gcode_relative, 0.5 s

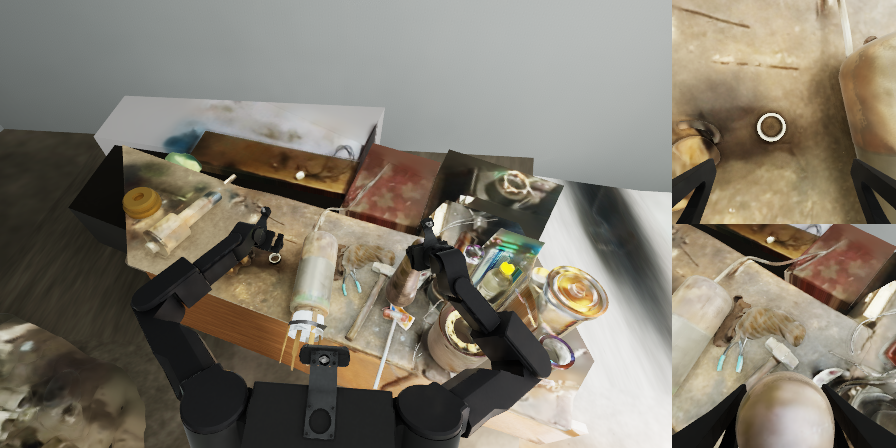R 476 -236 315, 67 27 -69, 36 -93 -2, 53. L 581 247 156, 43 -19 -88, -26 -96 9, 99. Camera -111 -26 1152, 62 3 -78, 7 -100 1

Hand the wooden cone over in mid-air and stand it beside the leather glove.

T1 G91 G1 X2.8 Y58.4 Z93.9 A-0.4 B0.3 C11.9 S31.7
T2 G91 G1 X-36.5 Y-29.3 Z72.9 A-11.5 B-21.7 C-10.6 S99.6
